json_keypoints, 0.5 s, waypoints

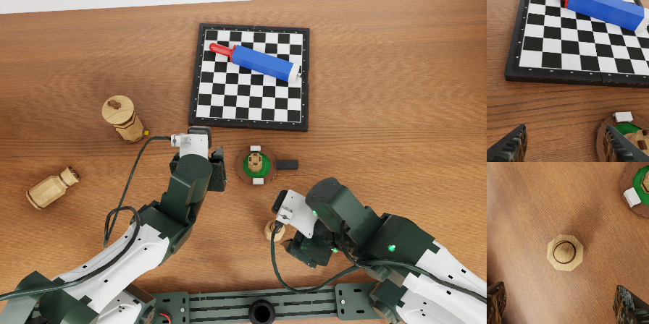R 136 -65 129, 23 48 -85, 87 -49 -4, 70. L 310 94 106, 81 -22 -55, -16 -97 16, 51. Camera 8 26 895, 33 0 -94, -5 -100 -1
{"right": {"points": [108.6, -122.8, 230.4, 97.1, -43.2, 130.7, 175.3, -86.7, 127.2]}, "left": {"points": [213.0, 120.9, 171.5, 304.2, 59.6, 111.7, 315.6, 128.7, 100.4]}}

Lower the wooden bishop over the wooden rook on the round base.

{"right": {"points": [105.3, -114.4, 202.0, 99.4, -38.8, 98.6, 175.7, -87.6, 98.2]}, "left": {"points": [212.6, 121.7, 171.3, 304.8, 60.9, 112.3, 315.9, 130.6, 101.1]}}
